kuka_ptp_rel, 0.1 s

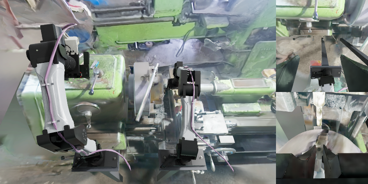R joints -6 160 116 -38 -1 83, 518 -225 58, 14 1 -99, -99 -1 -14, 14. L joints 12 84 111 -87 6 9, 272 255 538, 51 0 -86, 2 -100 1, 87. Camera -154 -3 1089, 53 1 -85, -1 -100 -2

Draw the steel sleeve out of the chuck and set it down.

R: PTP_REL {A1 -0.36, A2 0.15, A3 0.31, A4 -0.16, A5 -0.02, A6 -0.23}
R: GRIP(0.0)
